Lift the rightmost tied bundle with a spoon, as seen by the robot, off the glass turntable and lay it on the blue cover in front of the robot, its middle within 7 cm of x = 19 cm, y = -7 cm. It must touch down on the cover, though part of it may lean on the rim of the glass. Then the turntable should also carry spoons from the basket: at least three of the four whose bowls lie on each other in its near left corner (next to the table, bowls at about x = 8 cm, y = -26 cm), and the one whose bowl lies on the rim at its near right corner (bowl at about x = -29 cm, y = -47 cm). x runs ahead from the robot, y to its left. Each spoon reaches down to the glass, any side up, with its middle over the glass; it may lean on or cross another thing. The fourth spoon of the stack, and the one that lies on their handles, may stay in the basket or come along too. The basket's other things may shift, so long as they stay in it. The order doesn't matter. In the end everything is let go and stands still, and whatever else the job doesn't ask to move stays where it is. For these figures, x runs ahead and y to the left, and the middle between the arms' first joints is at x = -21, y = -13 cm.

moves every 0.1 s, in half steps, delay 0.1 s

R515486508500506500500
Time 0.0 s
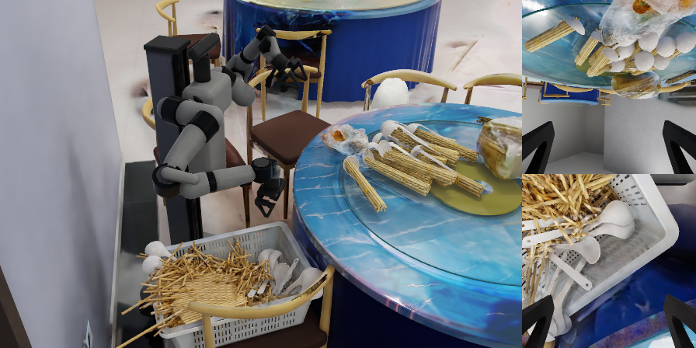C534 R514773607501600505534495594089e438717569 L545704707573562471535503594089e476724773

R530472516499512498500
R554448533499520496494e544488499
R569432541497526497494e561484502
R589420544496530493492
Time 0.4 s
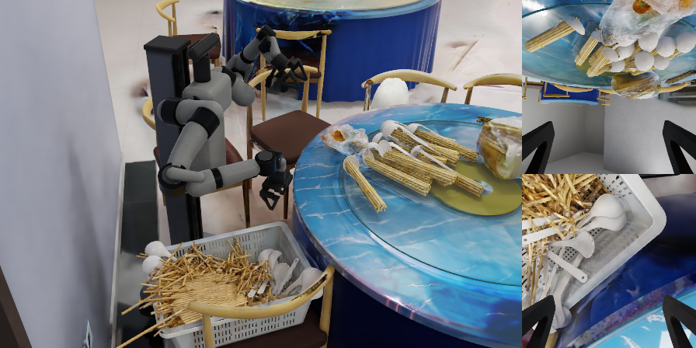C534 R521767612501600504544496590085e444716569 L545704707573562471535503594089e476724773

R600422544496534493495
R601436556496532493493e600448517
R608438552493532492495e604440526
R616446556493534490495
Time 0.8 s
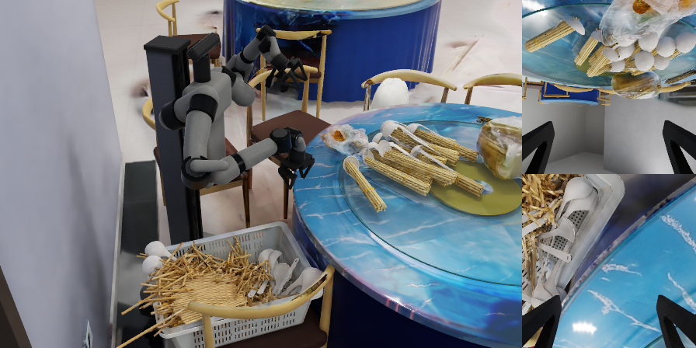C534 R539755622503600500564498577075e461710572 L545704707573562471535503594089e476724773

R616460562495534491500
R610480571496530493500
R609490569494530494500e603476575
R610494571496532495495e601476588
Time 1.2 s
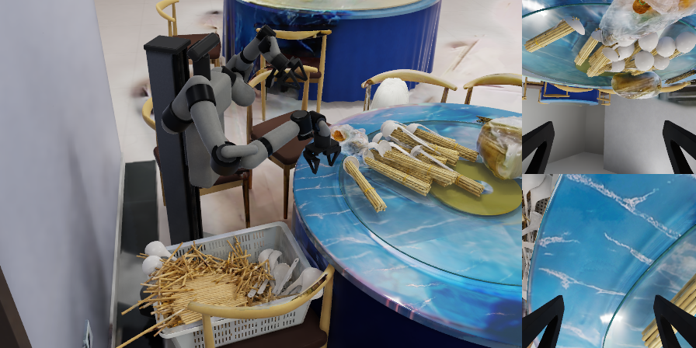C534 R562749633507600495582497558072e482705583 L545704707573562471535503594089e476724773

R612492572496532493495
R603494569498528492495
R588498569499524496500
R564500551499518496500e547462584
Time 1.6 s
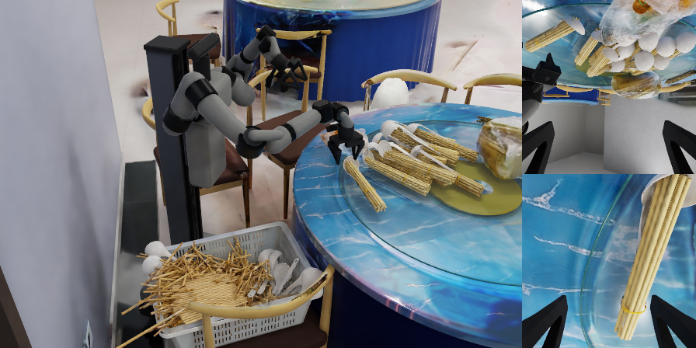C534 R584749644508599490593496538066e499702601 L545704707573562471535503594089e476724773

R545494536499512496500e530452562
R522492516
R508496506
hold
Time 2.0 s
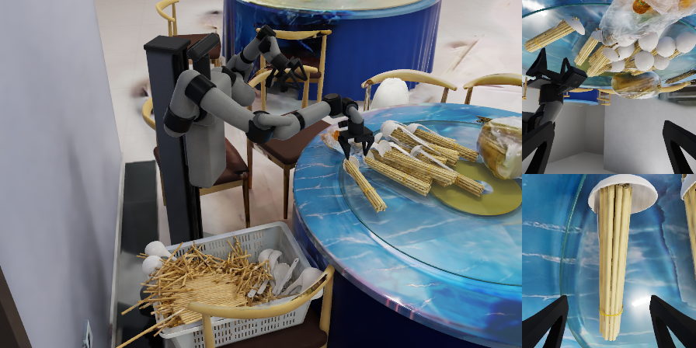C534 R592749650509599488595495531066e506696613 L545704707573562471535503594089e476724773

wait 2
R504520501
R506538500
R506560498498502501494
R506572500499500503494e507508523
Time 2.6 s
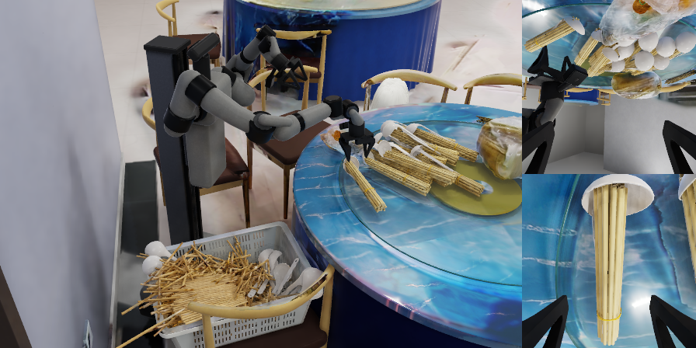C534 R593752650510599488595494530064e506697614 L545704707573562471535503594089e476724773

R506570500e507502523
R504558499
R507542502
R501544504
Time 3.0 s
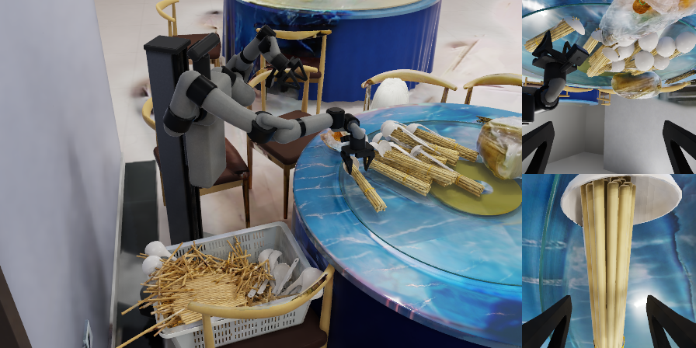C534 R594765649509599488595495529060e507699617 L545704707573562471535503594089e476724773

R499530498500500500460
R499514498500500500460
R500504500500500500466
R500504500500500500479
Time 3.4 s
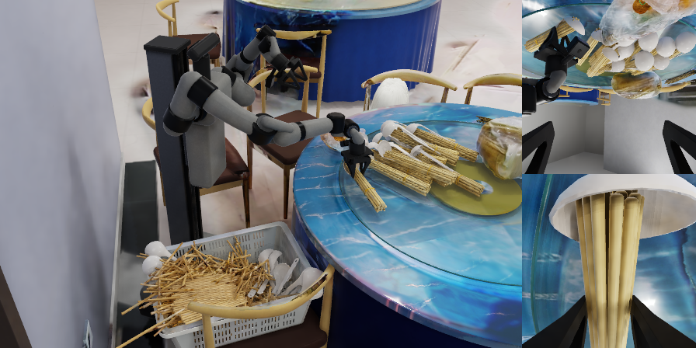C534 R594769649509599488596495529033e507701618 L545704707573562471535503594089e476724773

R500504500500500500479
R498504501500500500479
hold
R500504500e501494504
R500504500e501494504
hold
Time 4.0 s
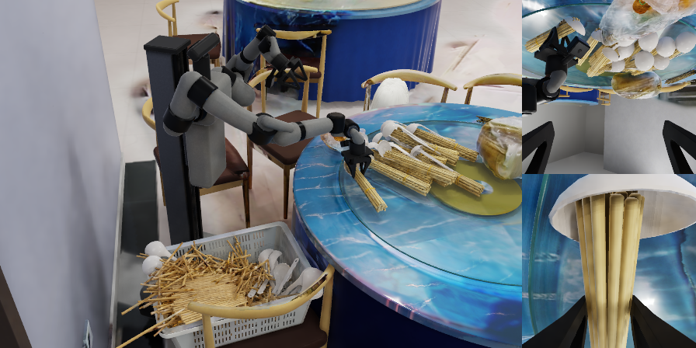C534 R595769649510599488595494529033e507701618 L545704707573562471535503594089e476724773

hold
hold
hold
hold
R492480502
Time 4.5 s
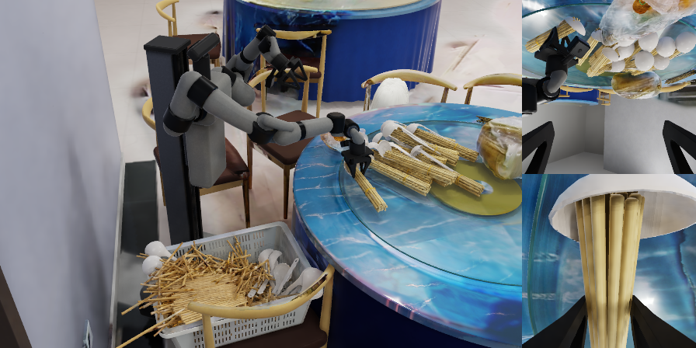C534 R595769649510599488595494529033e507701618 L545704707573562471535503594089e476724773

R488458502
R465438509500504500490
R452422513499510496490
R419450521497516497490e476450455
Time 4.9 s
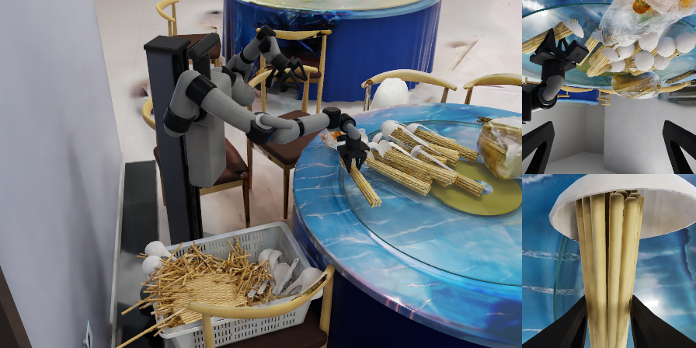C534 R589763651508599489596495527033e505698614 L545704707573562471535503594089e476724773

R398480521497522497490e475454462
R390494524499522496490
R398490521501524496490
R418502519501520496490
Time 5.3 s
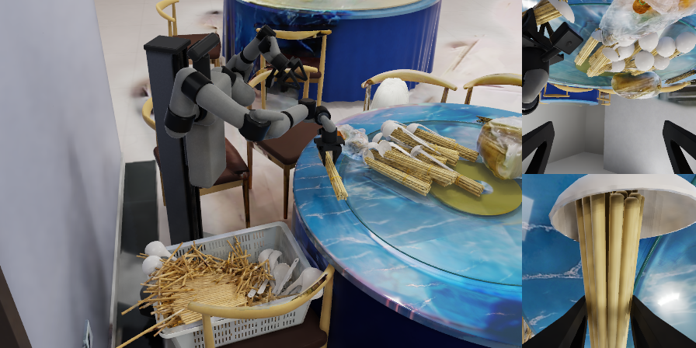C534 R566761657505599487599497511033e501692607 L545704707573562471535503594089e476724773

R434518518499514496490
R466536513499508496490e502514506
R487550510501504497490e504528507
R500546508
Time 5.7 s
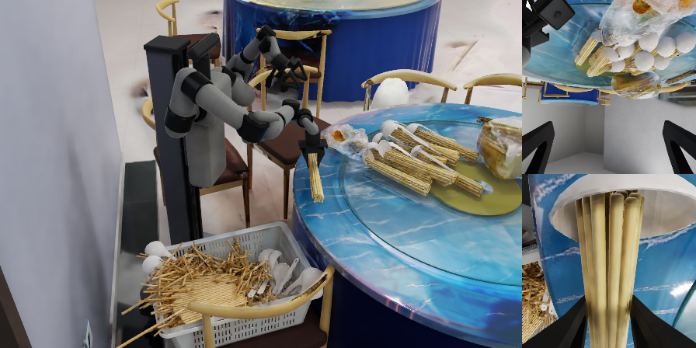C534 R554767659505599485600496502033e500693605 L545704707573562471535503594089e476724773

R504538505
R506524506
R508518506
R508510506501498496527
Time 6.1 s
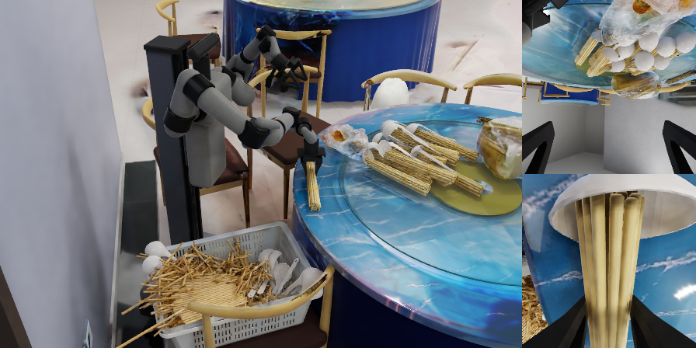C534 R553775659503599486600497501033e501698606 L545704707573562471535503594089e476724773

R500500500500500500527
R500500500500500500522
R505492503501500497505
R508492504
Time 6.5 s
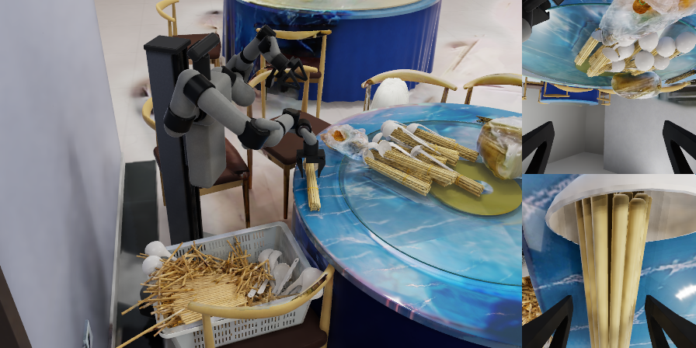C534 R552776659503599485600497500058e501699606 L545704707573562471535503594089e476724773

R508492504
R508468504
R508444504
R506412498501498497500
R501396491501496497500
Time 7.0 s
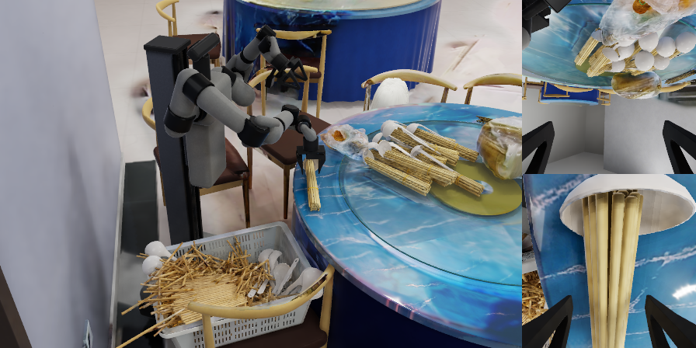C534 R552770659504599486600497502058e499695604 L545704707573562471535503594089e476724773

R485408459506484500500
R467426428513470500500
R447462384518462503505
R441486365520456504505
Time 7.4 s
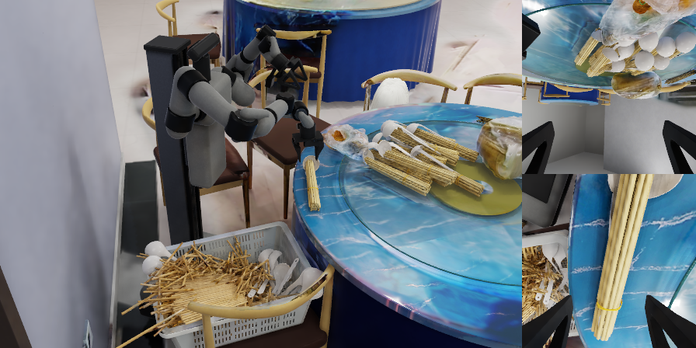C534 R547754651505600493598496520059e488684592 L545704707573562471535503594089e476724773

R436500361520456504505e337474406
R434500363520456504500
R431496371521454502500
R429498371521454502500
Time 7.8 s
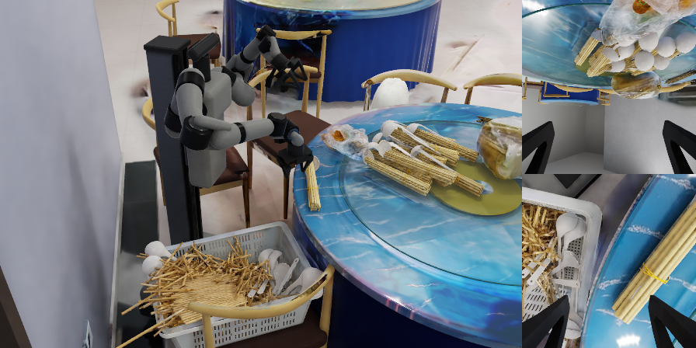C534 R533753626501599510584494555064e459679575 L545704707573562471535503594089e476724773

R412508379519458507505
R405508391516460505505
R393510412516460503506
R388514422511464503505
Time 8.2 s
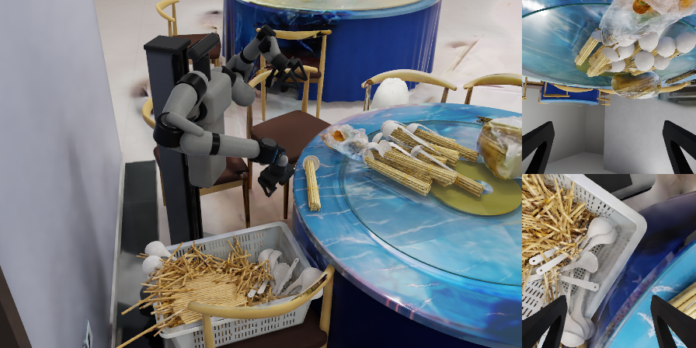C534 R515754605491597524561486578068e441676573 L545704707573562471535503594089e476724773

R376520438508468504506
R372522452506472505505
R365524471502476506506
R362526488502480506505
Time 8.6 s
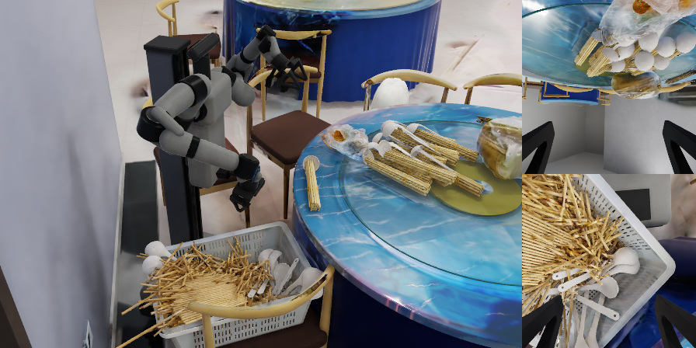C534 R489758593483595527542482589075e430671575 L545704707573562471535503594089e476724773

R359528498502482506506
R360526495499482504500
R363528497499484504506
R369530497499484503500
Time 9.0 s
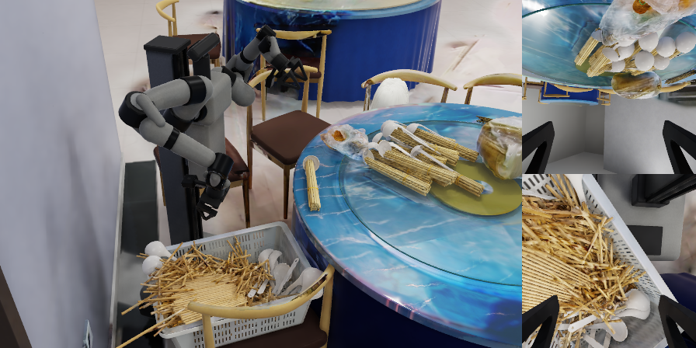C534 R460765593475593526530482594081e418664582 L545704707573562471535503594089e476724773

R380542499498486501506
R390552503500488500500
R406564506500490500500
R416572512501494502500
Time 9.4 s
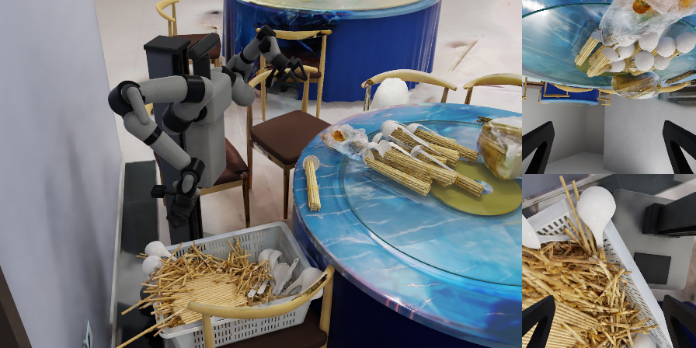C534 R435775594472593523521482596087e411661589 L545704707573562471535503594089e476724773

R430580509
R441584512
R462566512
R475548506
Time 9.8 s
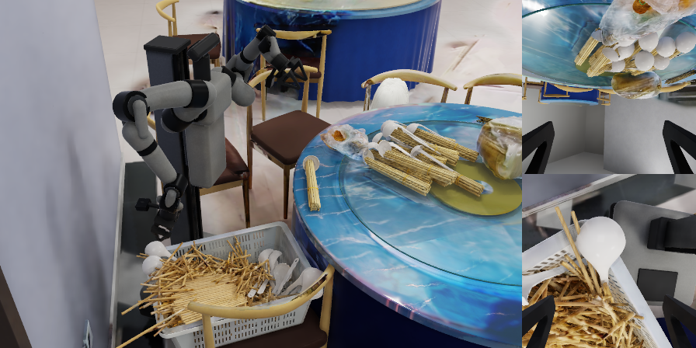C534 R421791597471593524521482596087e415665585 L545704707573562471535503594089e476724773

R492526500
R497510499
R501502497
R503502497
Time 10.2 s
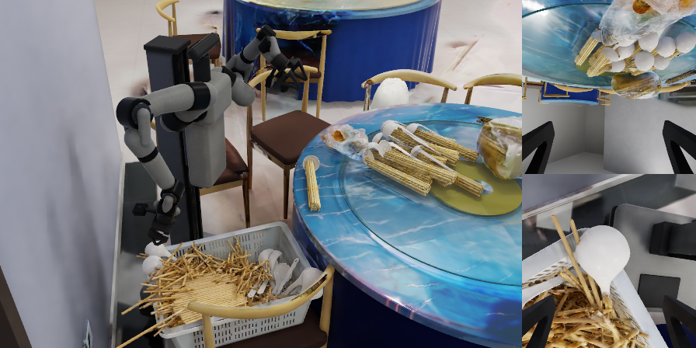C534 R419795597470593523520482596087e417668583 L545704707573562471535503594089e476724773

R503502497
R503502497
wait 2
R494520500
R484538503
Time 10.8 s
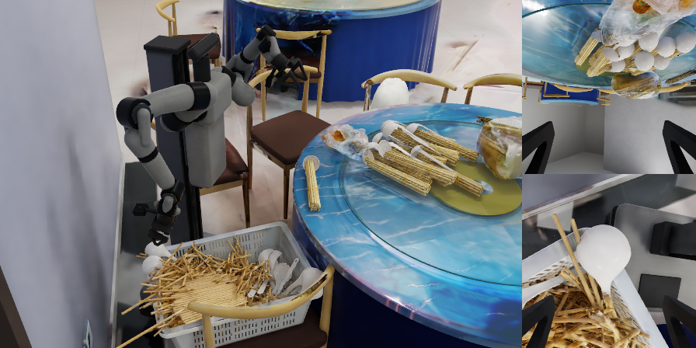C534 R419796597471593523519483597087e418669582 L545704707573562471535503594089e476724773

R471552509
R469558514
R473558515
R476556518
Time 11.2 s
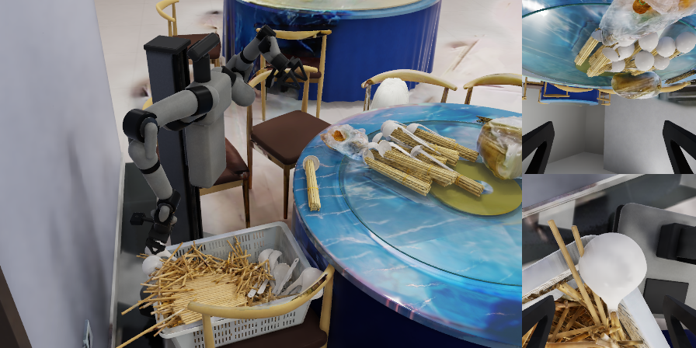C534 R415806597471593521518483597087e422677577 L545704707573562471535503594089e476724773

R480546517
R482540516
R490522509501502502468
R495506504501502502468
